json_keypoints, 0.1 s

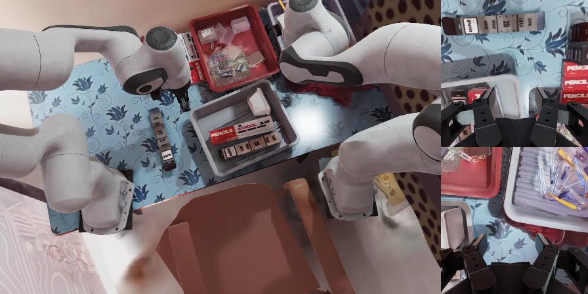R 330 -249 194, 6 -17 -98, 35 -92 18, 66. L 235 121 186, 1 -6 -100, 98 20 0, 54. Camera -262 28 1201, 31 -1 -95, -6 -100 -1
{"right": {"points": [322.8, -229.5, 311.9, 314.7, -209.8, 186.2, 344.5, -288.9, 201.3]}, "left": {"points": [233.6, 127.6, 305.8, 271.0, 128.5, 186.0, 199.0, 113.4, 186.0]}}

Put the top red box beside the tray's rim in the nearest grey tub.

{"right": {"points": [322.8, -229.4, 312.0, 314.7, -209.8, 186.3, 344.6, -289.1, 201.5]}, "left": {"points": [231.8, 132.2, 306.9, 269.8, 133.7, 187.3, 197.9, 118.0, 186.9]}}
